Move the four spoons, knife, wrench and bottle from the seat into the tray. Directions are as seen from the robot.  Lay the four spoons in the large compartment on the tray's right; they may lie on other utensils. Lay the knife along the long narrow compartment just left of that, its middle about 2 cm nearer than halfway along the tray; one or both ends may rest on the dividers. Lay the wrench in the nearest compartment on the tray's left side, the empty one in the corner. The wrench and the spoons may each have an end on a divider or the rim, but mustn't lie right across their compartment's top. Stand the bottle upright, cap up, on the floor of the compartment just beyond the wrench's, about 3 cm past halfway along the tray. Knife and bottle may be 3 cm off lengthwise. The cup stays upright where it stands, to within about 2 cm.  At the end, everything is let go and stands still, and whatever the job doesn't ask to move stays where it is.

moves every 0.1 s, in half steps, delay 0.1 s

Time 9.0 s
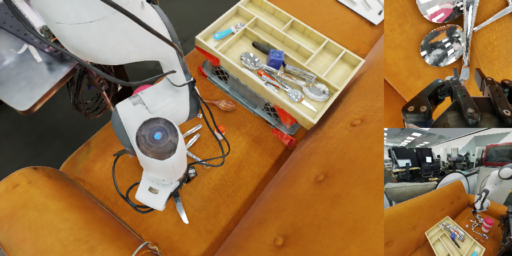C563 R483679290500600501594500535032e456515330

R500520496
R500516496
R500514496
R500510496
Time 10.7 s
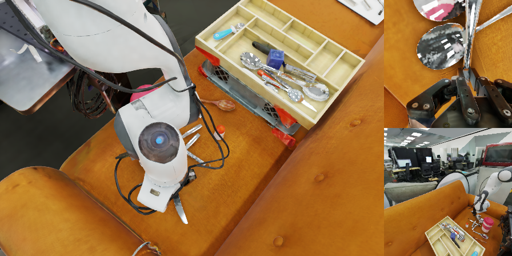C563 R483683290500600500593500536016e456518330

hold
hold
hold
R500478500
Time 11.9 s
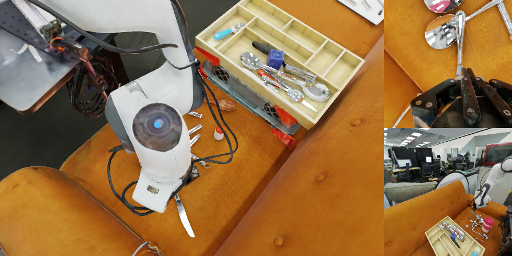C563 R485659286500600499594500535000e456497330

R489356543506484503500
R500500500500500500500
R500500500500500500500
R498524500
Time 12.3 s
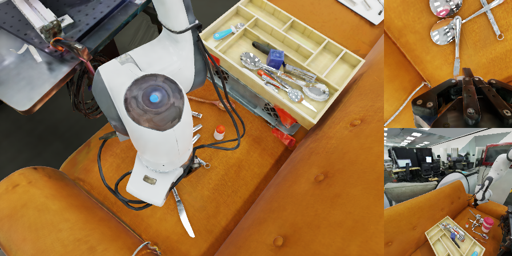C563 R485649286499600500593501536000e455486332

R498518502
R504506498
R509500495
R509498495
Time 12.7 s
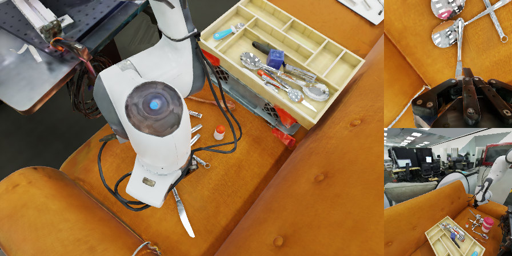C563 R484651287498600500593501536000e456488332

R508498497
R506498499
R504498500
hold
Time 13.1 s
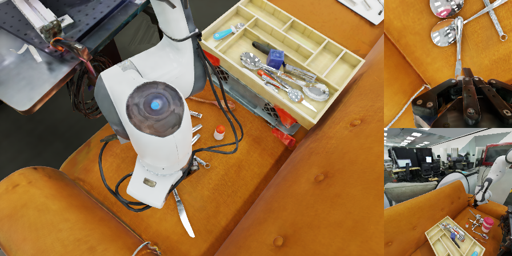C563 R485651287499600500593501536000e456488332

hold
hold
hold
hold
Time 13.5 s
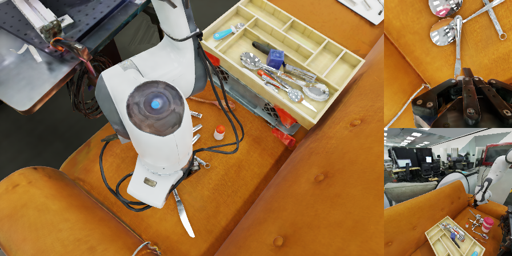C563 R485651286499600500594501535000e456488332

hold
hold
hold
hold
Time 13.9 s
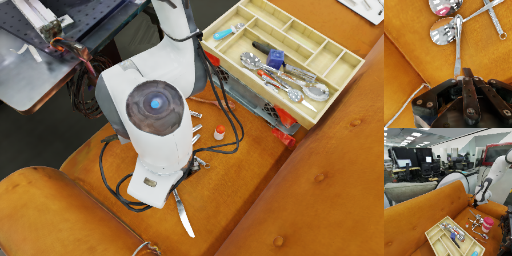C563 R485651286499600499593501536000e456488332

hold
hold
hold
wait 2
R500524502500498500527
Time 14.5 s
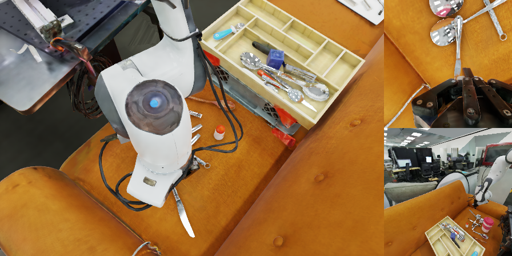C563 R485651287499600499593501536000e456489332

R498550504500498498527
R497580506500496498524
R498596504500494498515
R502600498500494496507
